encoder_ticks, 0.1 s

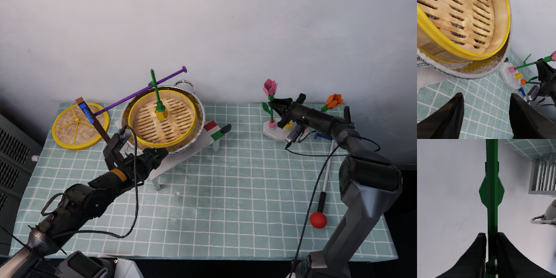R joints -14 119 -76 94 60 47, 512 -231 172, 63 73 -26, -77 62 -12, 7. L joints -28 58 -39 -20 18 -47, 273 122 252, 70 -48 -53, 19 -60 78, 39. Camera -17 -15 849, 50 1 -87, 1 -100 0
1892,3402,1179,3116,2736,2582,7,1734,2707,1604,1822,2252,1518,39

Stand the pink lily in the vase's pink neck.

1894,3409,1173,3108,2732,2588,0,1734,2707,1604,1822,2252,1518,40
